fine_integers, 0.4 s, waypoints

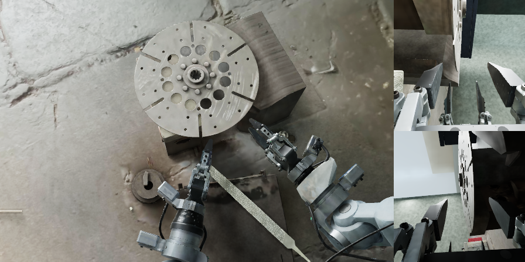R 395 -144 252, 89 45 -9, -9 -3 -100, 55. L 376 -40 254, 85 -52 -8, 8 -2 100, 56. Camera 141 58 1331, 25 -7 -97, -28 -96 0
39492,-14380,25192,-14716,9113,-8188,5499,37602,-4003,25434,14765,8512,7478,5605

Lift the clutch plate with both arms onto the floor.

45088,-11724,25056,-14421,9315,-8174,5562,43229,-7850,25173,14619,8608,7273,5571
